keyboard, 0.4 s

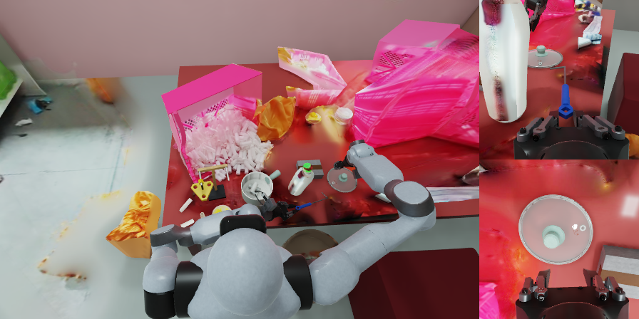R 529 1148 734, 7 93 37, -98 14 -16, 54. L 284 1184 518, 81 48 32, 39 -5 -92, 22. Camera 1256, 0 83 56, 100 0 0

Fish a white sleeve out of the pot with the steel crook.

R> a35 r18 w24 k1 q4 l6 L> a40 r16 s17 k3 q2 j1 x22
